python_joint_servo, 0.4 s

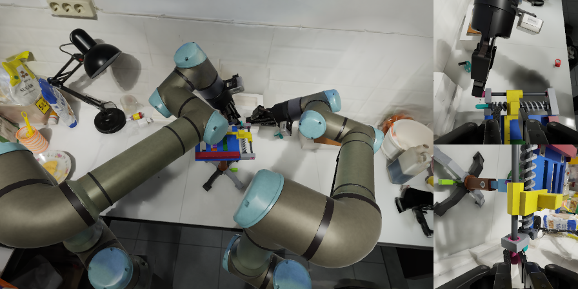R joints 65 -88 107 -95 -39 -33, 545 -144 281, 19 77 -60, -12 63 77, 12. L joints 48 -89 94 -119 -107 -140, 475 -85 368, 8 -48 -88, -99 -10 -3, 25. Camera -96 -38 1053, 56 2 -83, 6 -100 2
right.servo_j([1.133, -1.531, 1.866, -1.664, -0.682, -0.571])
right.gripper.move(0.012)
left.servo_j([0.842, -1.560, 1.649, -2.075, -1.873, -2.444])
left.gripper.move(0.025)

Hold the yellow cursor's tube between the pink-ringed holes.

right.servo_j([1.131, -1.530, 1.865, -1.659, -0.683, -0.575])
right.gripper.move(0.023)
left.gripper.move(0.026)
